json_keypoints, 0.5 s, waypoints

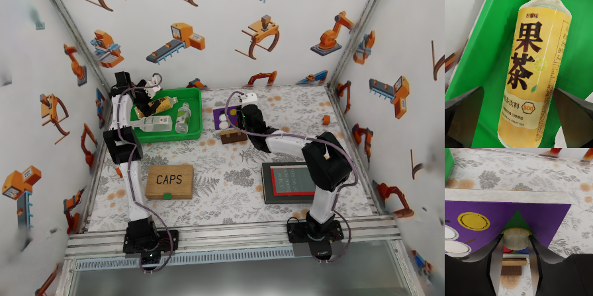R 465 -82 136, 94 11 -33, 14 -99 5, 29. L 631 360 66, 58 -40 -70, -78 -53 -34, 87. Camera -193 27 950, 52 -1 -85, -5 -100 -2
{"right": {"points": [353.0, -95.3, 176.0, 462.1, -57.5, 134.9, 468.8, -106.1, 137.5]}, "left": {"points": [560.9, 408.0, 150.4, 589.3, 331.3, 47.5, 672.7, 388.2, 84.1]}}

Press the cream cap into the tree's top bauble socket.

{"right": {"points": [351.3, -96.9, 180.2, 460.7, -61.8, 139.1, 466.6, -105.7, 141.2]}, "left": {"points": [559.9, 407.9, 148.9, 589.0, 331.0, 46.3, 672.3, 388.1, 83.5]}}
